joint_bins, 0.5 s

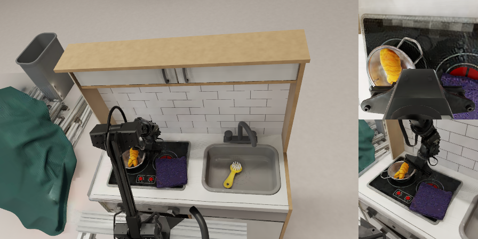R joints 4 26 27 33 43 -25, 297 80 90, -3 34 -94, 7 -94 -34, 19. Camera -196 -255 915, 60 22 -77, 15 -97 -17

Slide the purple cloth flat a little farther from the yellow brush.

114 102 133 96 144 138 114
